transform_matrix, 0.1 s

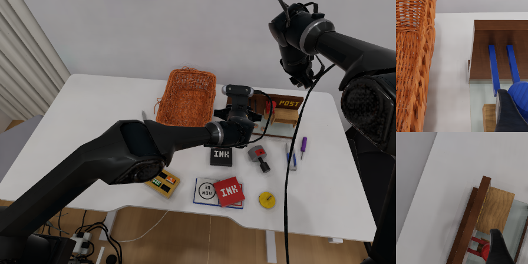R 497 -273 261, 30 -44 -85, -92 -38 -13, 36. L 475 -116 128, 82 -2 -57, -4 -100 -1, 25. Camera -1 -35 681, 55 6 -83, 10 -99 0
right matrix: 0.260 -0.917 0.302 0.497 -0.816 -0.376 -0.439 -0.273 0.516 -0.133 -0.846 0.261; gripper: 0.036
left matrix: 0.573 -0.035 0.819 0.475 -0.026 -0.999 -0.025 -0.116 0.819 -0.008 -0.574 0.128; gripper: 0.025

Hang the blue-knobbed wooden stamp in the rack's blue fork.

right gripper: 0.037
left matrix: 0.576 -0.037 0.817 0.480 -0.032 -0.999 -0.023 -0.117 0.817 -0.013 -0.576 0.126; gripper: 0.013
